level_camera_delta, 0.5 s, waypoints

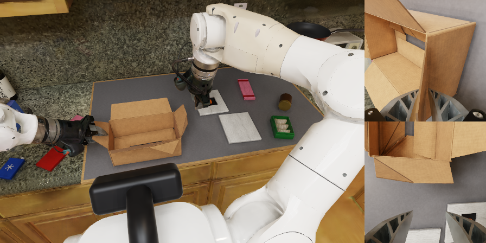R 49 498 607, -11 96 26, -25 -28 93, 40. L -263 573 531, 60 64 48, -65 74 -17, 9. Camera 735, 0 69 72, 100 0 0

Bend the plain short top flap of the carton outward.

R518515535494542507499 L498499502501499500499
